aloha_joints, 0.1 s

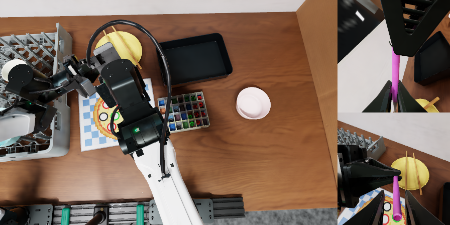R joints 23 76 55 -8 -8 -5, 377 -72 241, 75 46 -48, 53 -85 1, 23. L joints -23 113 54 62 40 50, 422 -44 210, 46 -89 4, -52 -31 -79, 6. Camera 135 -204 699, 27 -3 -96, -4 -100 2
[-0.407, 1.968, 0.935, 1.079, 0.695, 0.874, 0.07, 0.409, 1.326, 0.954, -0.136, -0.136, -0.081, 0.26]

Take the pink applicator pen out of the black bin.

[-0.410, 1.987, 0.929, 1.080, 0.692, 0.863, 0.00, 0.405, 1.335, 0.955, -0.136, -0.135, -0.071, 0.27]
